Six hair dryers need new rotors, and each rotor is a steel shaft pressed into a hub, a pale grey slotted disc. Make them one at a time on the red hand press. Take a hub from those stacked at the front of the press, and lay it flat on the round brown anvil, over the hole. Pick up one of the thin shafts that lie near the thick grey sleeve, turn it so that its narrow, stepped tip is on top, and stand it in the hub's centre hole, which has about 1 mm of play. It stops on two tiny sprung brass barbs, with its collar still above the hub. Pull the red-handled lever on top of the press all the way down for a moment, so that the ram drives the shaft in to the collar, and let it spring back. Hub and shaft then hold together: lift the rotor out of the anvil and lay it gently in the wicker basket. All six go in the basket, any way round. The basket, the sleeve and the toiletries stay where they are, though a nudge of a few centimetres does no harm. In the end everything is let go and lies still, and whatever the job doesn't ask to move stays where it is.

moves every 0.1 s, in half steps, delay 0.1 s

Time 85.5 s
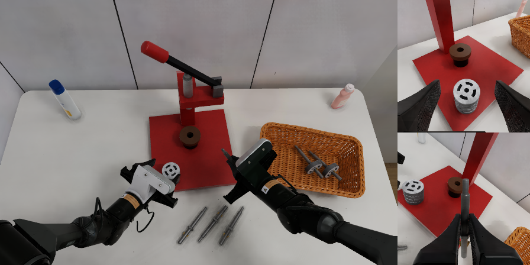C562 R522691331451549572572475565010 L480702329548544576584501446073

R496474509507502505490 L496514491
R496474509507502507490 L496516493
R494476509507500505490 L497512494
R495480507505500503490 L497508496
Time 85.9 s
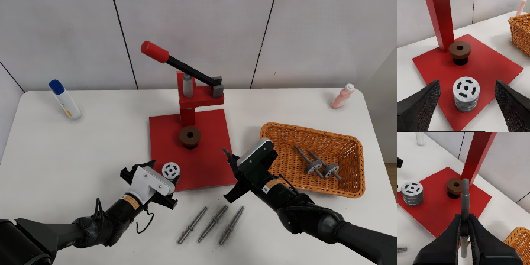C562 R522690331451548573573476564010 L480703328548545576584500446073

R495486505 L500504498
R496490503
hold
hold
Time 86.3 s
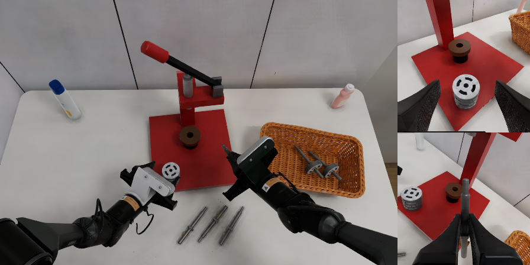C562 R522688332451546574573476564010 L480704328548545575584500446073

hold
hold
hold
R498502502500500502490 L507508513
R497502507 L513518526
